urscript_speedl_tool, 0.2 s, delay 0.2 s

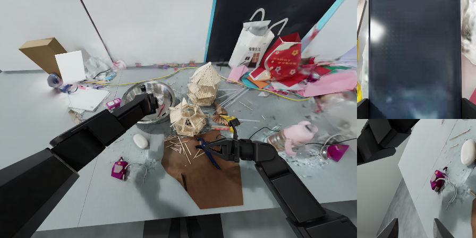R 103 404 112, -98 17 11, 20 88 44, 29. L -194 584 424, -10 90 42, 97 0 22, 77. Base. Camera 650, -1 87 49, 100 1 0

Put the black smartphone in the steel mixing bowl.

speedl(in_tool([0.000, 0.000, 0.000, 0.00, 0.00, 0.00]), a=5) # right
rq_move(178) # right
speedl(in_tool([0.000, 0.000, 0.000, 0.00, 0.00, 0.00]), a=5) # left
rq_move(20) # left
set_base([0.000, 0.000, 0.00])
